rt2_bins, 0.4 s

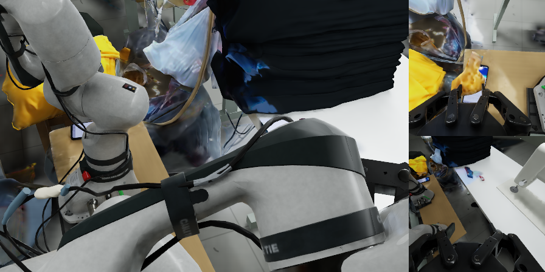R 278 -370 936, 30 46 -84, 83 -55 0, 89. L 2 551 597, 28 1 -96, 7 -100 1, 53. Camera -49 -618 1465, 26 70 -67, 94 -35 0

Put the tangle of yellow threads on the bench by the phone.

0 128 128 128 128 128 128 1 111 121 112 128 121 117 217
